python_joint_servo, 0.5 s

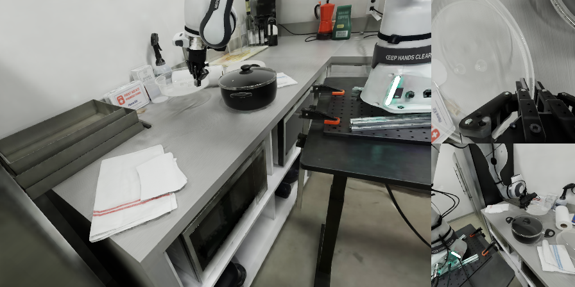R joints -3 37 -5 -116 -20 171 -51, 667 -83 129, 31 -15 -94, -84 41 -34, 10. Camera 117 724 439, 46 -71 -54, -88 -44 -17
arm.servo_j([-0.048, 0.644, -0.091, -2.017, -0.346, 2.982, -0.890])
arm.gripper.move(0.010)

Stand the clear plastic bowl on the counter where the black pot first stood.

arm.servo_j([0.308, 0.461, -0.241, -2.139, -0.412, 2.816, -0.415])
arm.gripper.move(0.000)
